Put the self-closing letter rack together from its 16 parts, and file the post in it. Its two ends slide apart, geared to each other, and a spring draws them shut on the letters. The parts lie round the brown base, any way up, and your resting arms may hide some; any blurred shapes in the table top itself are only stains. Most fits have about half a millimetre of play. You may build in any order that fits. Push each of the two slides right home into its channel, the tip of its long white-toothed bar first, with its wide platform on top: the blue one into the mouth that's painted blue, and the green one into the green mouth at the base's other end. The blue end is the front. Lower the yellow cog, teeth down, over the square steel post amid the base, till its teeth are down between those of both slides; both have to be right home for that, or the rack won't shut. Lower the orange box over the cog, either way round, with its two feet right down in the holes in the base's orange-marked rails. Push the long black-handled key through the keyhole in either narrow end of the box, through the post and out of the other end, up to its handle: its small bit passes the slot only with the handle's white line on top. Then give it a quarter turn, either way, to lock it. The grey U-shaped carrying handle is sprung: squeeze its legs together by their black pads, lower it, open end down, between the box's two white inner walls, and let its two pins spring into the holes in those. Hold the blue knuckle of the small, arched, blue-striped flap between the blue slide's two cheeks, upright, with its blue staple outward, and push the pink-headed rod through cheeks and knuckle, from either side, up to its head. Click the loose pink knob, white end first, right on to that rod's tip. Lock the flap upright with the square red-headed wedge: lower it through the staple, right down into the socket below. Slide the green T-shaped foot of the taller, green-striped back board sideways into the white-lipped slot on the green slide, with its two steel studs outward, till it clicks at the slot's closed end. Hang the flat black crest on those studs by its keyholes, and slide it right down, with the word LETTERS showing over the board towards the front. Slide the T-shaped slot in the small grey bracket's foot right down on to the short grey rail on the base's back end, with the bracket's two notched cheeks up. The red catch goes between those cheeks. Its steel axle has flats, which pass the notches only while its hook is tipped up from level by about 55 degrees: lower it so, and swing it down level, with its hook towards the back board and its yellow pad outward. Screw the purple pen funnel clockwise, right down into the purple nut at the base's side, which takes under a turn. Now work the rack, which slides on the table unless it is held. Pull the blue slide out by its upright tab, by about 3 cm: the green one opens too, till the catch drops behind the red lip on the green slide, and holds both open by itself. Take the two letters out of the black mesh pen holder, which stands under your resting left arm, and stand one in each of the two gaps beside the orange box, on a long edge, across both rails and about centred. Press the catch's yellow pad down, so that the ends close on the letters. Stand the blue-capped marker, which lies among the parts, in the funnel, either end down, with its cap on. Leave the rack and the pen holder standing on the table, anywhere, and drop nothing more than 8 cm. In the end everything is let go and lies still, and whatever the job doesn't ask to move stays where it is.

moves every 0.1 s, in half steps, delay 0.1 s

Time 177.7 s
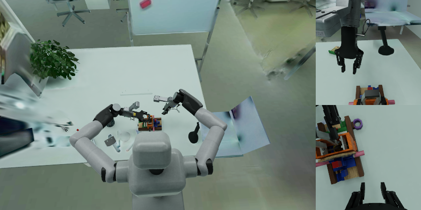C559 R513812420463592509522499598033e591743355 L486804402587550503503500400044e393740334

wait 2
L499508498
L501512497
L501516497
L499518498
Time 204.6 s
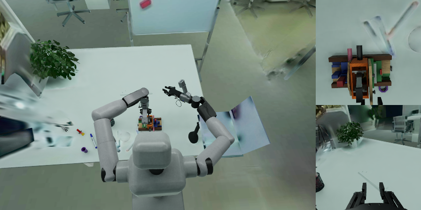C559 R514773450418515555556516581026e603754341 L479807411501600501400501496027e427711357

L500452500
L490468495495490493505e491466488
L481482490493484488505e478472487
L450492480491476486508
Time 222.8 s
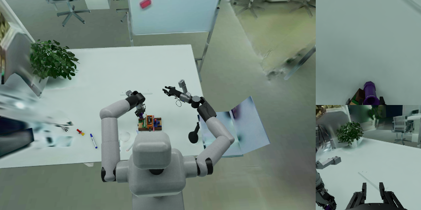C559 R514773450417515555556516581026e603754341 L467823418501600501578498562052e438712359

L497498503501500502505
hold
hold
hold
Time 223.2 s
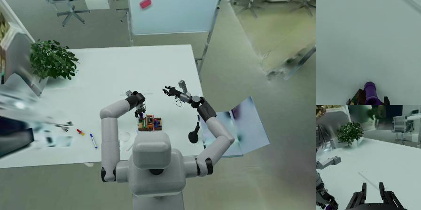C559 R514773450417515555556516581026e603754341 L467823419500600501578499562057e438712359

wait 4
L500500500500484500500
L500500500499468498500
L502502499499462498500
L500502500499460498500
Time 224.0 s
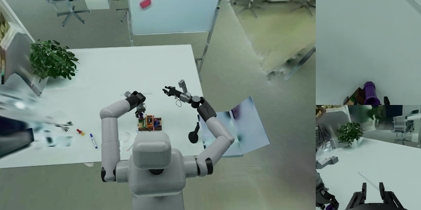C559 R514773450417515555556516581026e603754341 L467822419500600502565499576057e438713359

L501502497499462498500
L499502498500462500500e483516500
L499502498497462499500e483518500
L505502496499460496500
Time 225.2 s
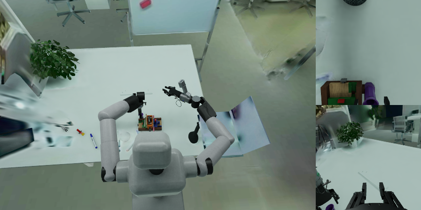C559 R514773450417515555556516581026e603754341 L467822419498600502485498599057e434719359

L504502499499462496500
L500502500499460498500
L499502498499460498500
L499502498499462498500
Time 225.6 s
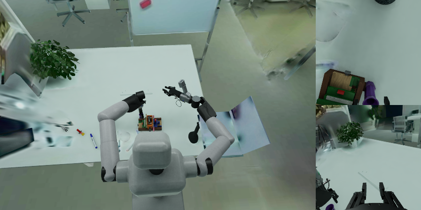C559 R514773450417515555556516581026e603754341 L467822419499600501458498591057e432722359

L500502500499462498500
L502502499499460498500
L501502497499478498500
L501502497499494496500e502498499
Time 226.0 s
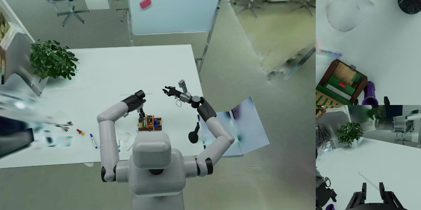C559 R514773450417515555556516581026e603754341 L467822419499600501438498579057e431725359

L500502500499498498460
L497500503501500502460
L501500502500500500460
L500500500500500500466
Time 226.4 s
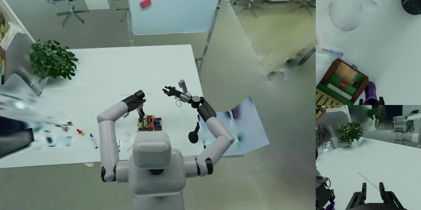C559 R514773450417515555556516581026e603754341 L467823419499600501438499578035e431724359

L500500500500500500466
L500500500500500500466
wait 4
L498500501500510500490
L496500499500518500490
L496500499500528500490
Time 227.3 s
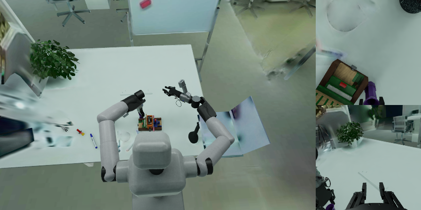C559 R514773450417515555556516581026e603754341 L467823419500600501443500582035e432723359

L496500499500534500490
L496500499501536502490
L498500501501536502490
L498500501501536502490
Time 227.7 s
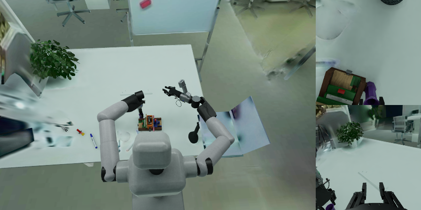C559 R514773450417515555556516581026e603754341 L467823419501600501466500594035e433720359

L496500501501536502490
L496500501501538502490
L496502501501538502490
L496502501501536502490
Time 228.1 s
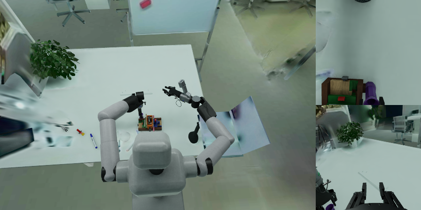C559 R514773450417515555556516581026e603754341 L467823419501600501493500600035e434719359

L500500500500500500490
L500500500500500500490
L500500500500508500490
hold
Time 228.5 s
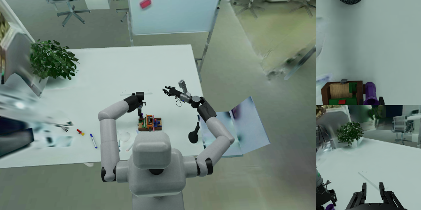C559 R514773450417515555556516581026e603754341 L467823419500600501499499600035e434718359

hold
hold
L500500500500500500523
L500500500500500500523
L500500500500500500520
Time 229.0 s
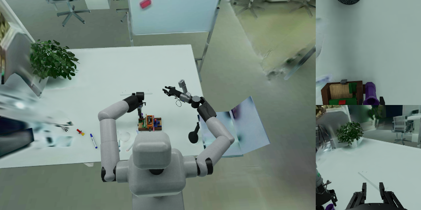C559 R514773450417515555556516581026e603754341 L467823419500600501499499600052e434718359

L500500500500500500505
hold
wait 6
L500490500
L500478500
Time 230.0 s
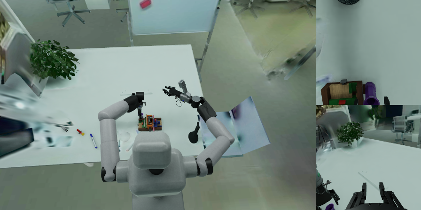C559 R514773450417515555556516581026e603754341 L467822419500600500499500600057e434717359

L497466499
L495460498500496500500
L479470484500490500505
L466482472500486500505
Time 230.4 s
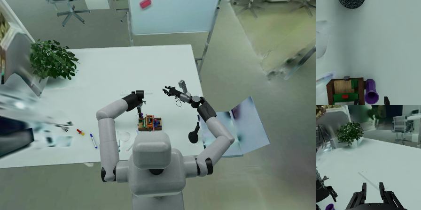C559 R514773450417515555556516581026e603754341 L465816418500600501496499600058e429713357

L441492449499482498506
L427496433499480498500e398482458
L411502418499478498505e384490444
L408506410499476496500
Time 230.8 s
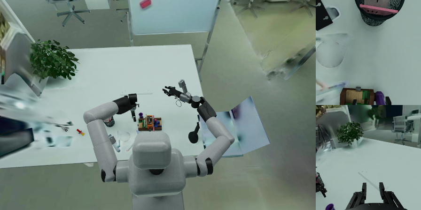C559 R514773450417515555556516581026e603754341 L451815406500600501482499598064e413709350

L402510406499476498505
L400514406499476498500
L408518410497478499500
L412520415497478499500
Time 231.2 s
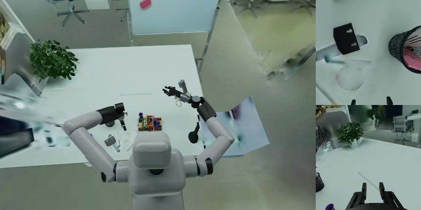C559 R514773450417515555556516581026e603754341 L431818387500600501466499594068e393709335

L422520426499480498500e430528413
L427520433499480498500e439532414
L444522439499482496500
L451522447499484498500
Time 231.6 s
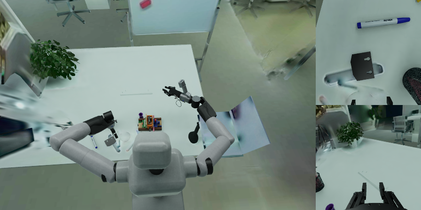C559 R514773450417515555556516581026e603754341 L416822374501600501454500589068e382713320

L461520463500486500500
L470520470498488501500
L483518483498492501500
L491516488500494500500e493520488
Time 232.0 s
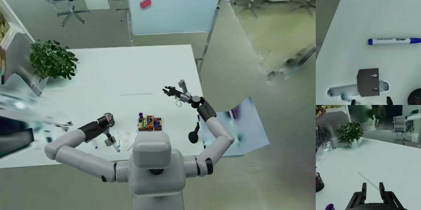C559 R514773450417515555556516581026e603754341 L411825369501600501448499585068e378716312

L495510493e494516489
L500506494
hold
hold
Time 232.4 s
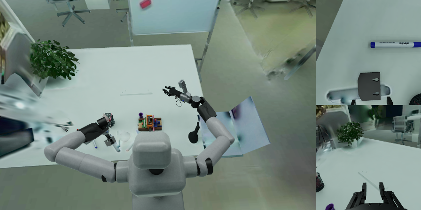C559 R514773450417515555556516581026e603754341 L410827368501600501446499584068e378718311

hold
L501518497
L501530497497498499500
L501524496
L500520500
L502520499
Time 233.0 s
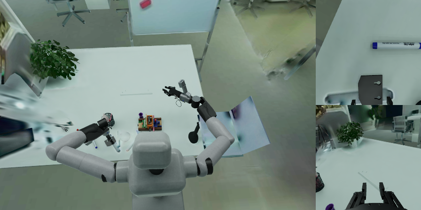C559 R514773450417515555556516581026e603754341 L410832368501600501445500584068e378719313

L502520499
L502514499
L500514500
L500514500
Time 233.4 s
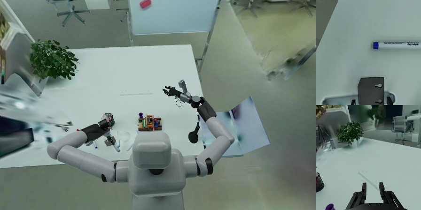C559 R514773450417515555556516581026e603754341 L410835368501600501446500584068e379720314

L500516500
L502512499e500514500
L502506499e499512498
hold
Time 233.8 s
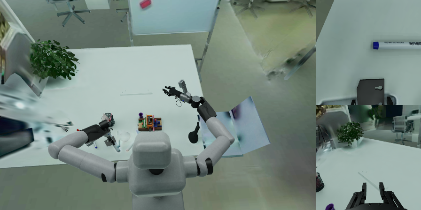C559 R514773450417515555556516581026e603754341 L410837368501600501446500584068e379722315

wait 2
L497502499
L497504499
L498506501
L500506500
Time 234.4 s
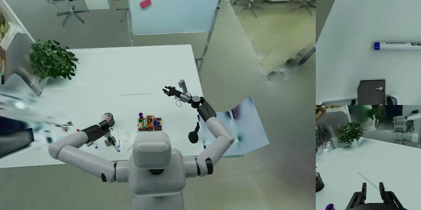C559 R514773450417515555556516581026e603754341 L410838367501600500445501584068e379722315

L501506502
L500500500
hold
hold
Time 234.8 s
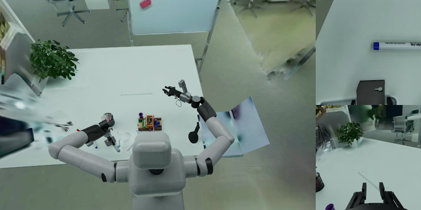C559 R514773450417515555556516581026e603754341 L410838368501600500445500584068e379723315

hold
L500500500500500500460
L500500500500500500460
L501502497500500500460
L501502497500500500460
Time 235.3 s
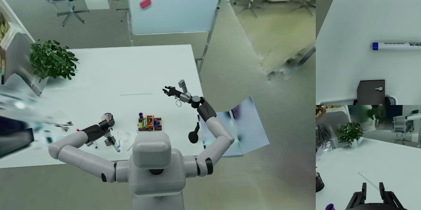C559 R514773450417515555556516581026e603754341 L410838368501600501445500584060e379722315

L501502497500500500460
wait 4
R500502500502498495500 L501490497
R500502500505496492500 L501478497
R496500495512492485500 L499464504499498498490
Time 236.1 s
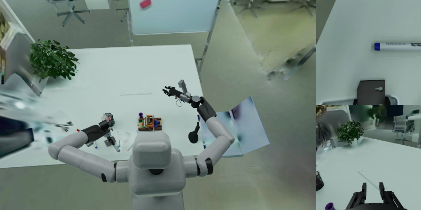C559 R514773450417516554556512582026e603753342 L410836367501600500446501584060e378722314

R492500490517488481500 L500458506501496496490
R486500478522484473500 L507462512500492487490
R480504469528482466500 L514468516498488477490
R470502458531478463496 L527462528497482467490
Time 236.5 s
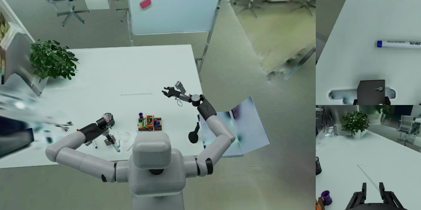C559 R512774447416523549548492587026e603751342 L412830367509600498443507582060e378720311

R466504453531478463500 L539456537495476462490
R465502449533476462500 L549452548493474458490
R464502447533476462500 L556452548493474456490
R461502446531478463500 L561454550493474456490
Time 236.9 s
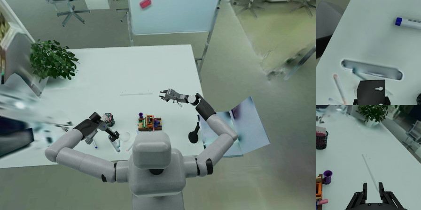C559 R505776436417538542524457587023e605745343 L424819375543590497435533568060e378721312

R461504444533478462500 L565454549492474454490
R459504440533476462500 L566456548492476454490
R459504440531478463500e499490504 L566458548490476455490
R457504441531478463495e495492508 L568460546491476457490
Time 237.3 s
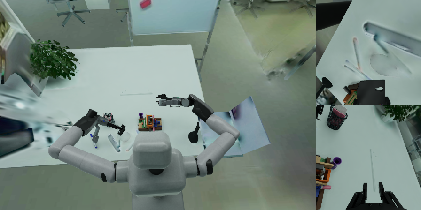C559 R498778426423550540499436577023e606742343 L437810383569573501439557555060e379723316

R452504439531476463495 L568460546491474457490
R452504437531476463495 L566464540491476457490
R452504439531476463500 L562468535491478458490
R452506439533476461500 L553472528493482464490
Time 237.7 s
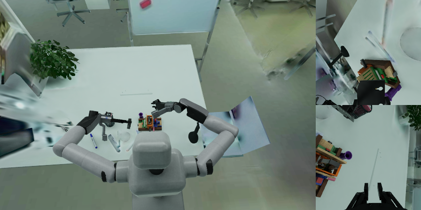C559 R490780414434562543465425556018e604738347 L452800393589543513455581538060e381729320

R452506437533474461500 L547478523493484469490
R452506437531474463500 L538482518494484472490
R453508440531476463500 L532488512494488477490e503528497
R453508440531476461500 L524490506496492482490
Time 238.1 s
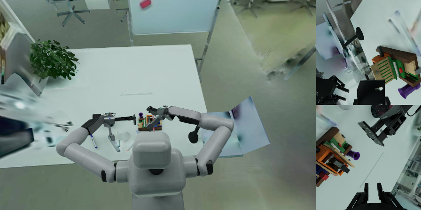C559 R483782404445568548439428533018e597734353 L459796397594527521468589531060e382733321

R454508442531474461500 L519492506496492484490
R456508448531476463500e430472540 L513496502498494490490
R461510452530478466500e424470536 L510500498498496494490
R462512454526478467500 L504498501
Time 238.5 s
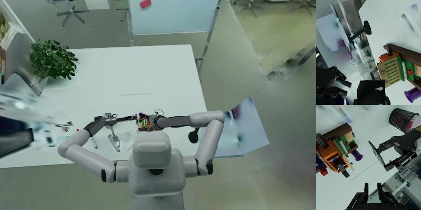C559 R475785394457570557416445505018e582726362 L463794398595518526475593527060e383736321

R467510461526478467500
R469508469525480470500
R474508475524482472500
R479508484519486476500e425438504
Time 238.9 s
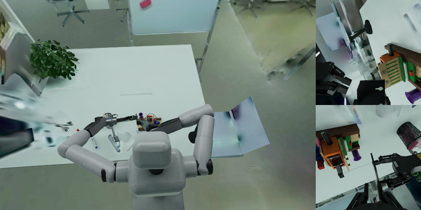C559 R470786388464568563408464487018e569720366 L463794398595518526475593527060e383736320

R483508489516488479500e429434498
R488500502517490483500
R492502503512492487500
R495502504507494491500
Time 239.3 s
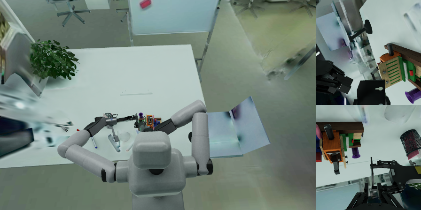C559 R467788386468566568405478476018e557710366 L463794398595518526475593527060e383736320

R497502503506496494500e474468492
Re478472493
R499496503
hold
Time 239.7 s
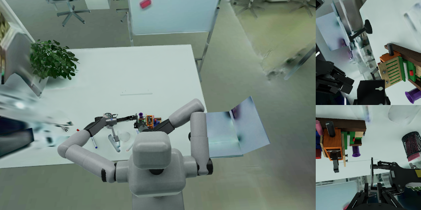C559 R467788386468565569405482473018e553707365 L463794398595518526475593527060e383736320

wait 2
R497510510
R493516517
R495518517498502501500
R496514512
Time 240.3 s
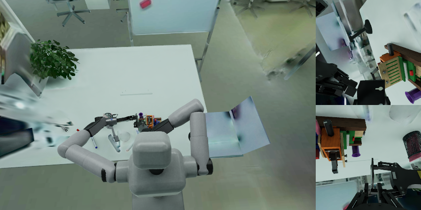C559 R466790389468565569405482474018e552707365 L463794398595518526475593527060e383736320

R495514510e489496498
R495512508e487494498
R495508510
R496510512
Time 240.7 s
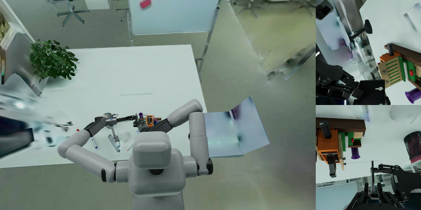C559 R465792391469565569405482474018e551708366 L463794398595518526475593527060e383736320

R496510508
R499506503
hold
R500502500500500500483
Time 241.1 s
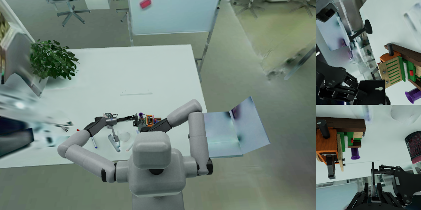C559 R464794392469565569405482474018e551709366 L463794398595518526475593527060e383736320

R500500500500500500483
R500500500500500500492
hold
hold
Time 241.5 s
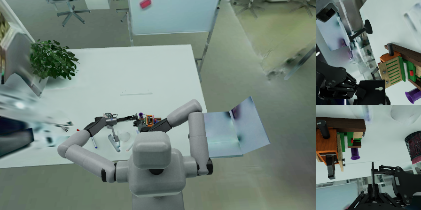C559 R464794392469565569405482474004e551709366 L463794398595518526475593527060e383736320

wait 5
L500500500500500500514
L500500500500500500512
L500500500500500500510
hold
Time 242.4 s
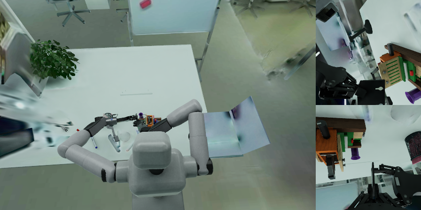C559 R464794392469565569405482474004e551709366 L463794398595518526475593527069e383736320

hold
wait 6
R501502502497502497497 L490498497
R503502503494504494497 L479496495
R508504510488508491497 L468494493
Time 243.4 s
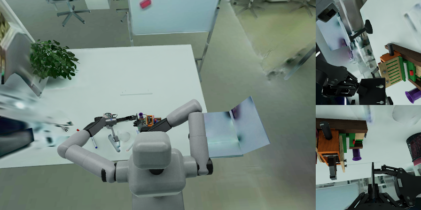C559 R465794392471567568404483476004e551709366 L461794397595517526476593527070e382736320

R516512515482512485497 L463492492
R523516522479516484497 L472486510
R525520523477516483497 L484482527503500501500
R524522519479514484497 L501470551508494510500
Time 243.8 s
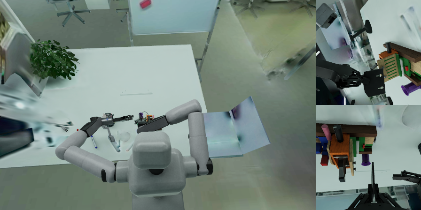C559 R470798395487580559401493487004e550709366 L455791399595518527475593527070e381734318

R521520518483512487497e487496498 L513464565508488516500
R519522510487508492497e489492498 L521452571511486517500
R519518510491506493497 L524454572511484519500
R514514503494504494497 L525456563512488515500
